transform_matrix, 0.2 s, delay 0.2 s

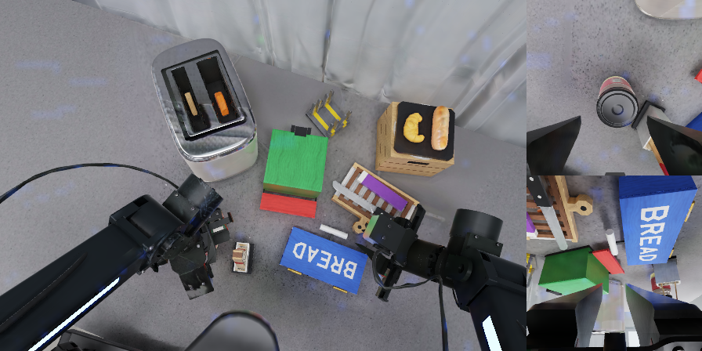R 347 -166 141, 15 64 -75, -97 23 0, 26. L 263 148 123, 3 -1 -100, 59 -81 2, 73. Camera 245 5 797, 25 7 -97, 27 -96 0
right matrix: -0.175 -0.972 0.154 0.347 -0.728 0.234 0.644 -0.166 -0.663 0.001 -0.749 0.141; gripper: 0.026
left matrix: 0.809 0.588 0.031 0.263 0.588 -0.809 -0.005 0.148 0.022 0.023 -1.000 0.123; gripper: 0.073

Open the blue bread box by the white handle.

right matrix: -0.222 -0.972 -0.074 0.354 -0.802 0.139 0.580 -0.166 -0.554 0.189 -0.811 0.106
left gripper: 0.074
